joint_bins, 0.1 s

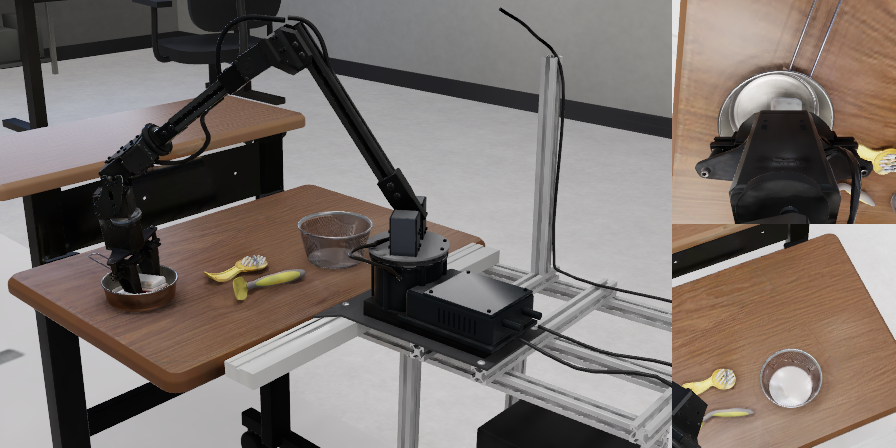R joints 30 32 4 -10 56 18, 328 163 27, 2 -16 -99, 30 -94 16, 30. Camera -619 798 524, 64 -69 -35, -73 -68 0

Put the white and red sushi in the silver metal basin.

128 128 129 128 127 128 114
